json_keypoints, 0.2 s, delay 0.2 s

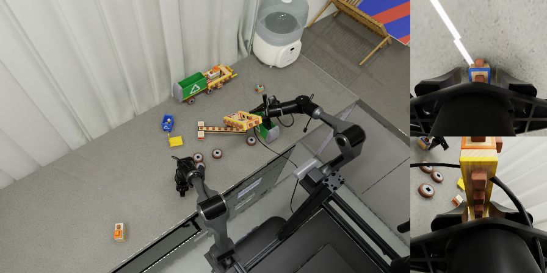R 367 -139 227, 55 79 -26, 60 -16 79, 31. L 356 274 26, 5 12 -99, 85 -52 -2, 55. Camera -135 486 1302, 43 -30 -85, -58 -81 0
{"right": {"points": [300.9, -234.3, 258.1, 352.0, -135.2, 206.9, 382.3, -143.3, 246.8]}, "left": {"points": [350.5, 260.5, 145.3, 388.5, 254.7, 25.5, 324.1, 294.0, 26.9]}}

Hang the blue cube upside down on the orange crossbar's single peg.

{"right": {"points": [300.9, -234.3, 258.2, 361.2, -137.7, 219.0, 373.1, -140.8, 234.7]}, "left": {"points": [348.5, 260.3, 142.4, 388.4, 253.8, 23.4, 324.5, 292.4, 23.3]}}
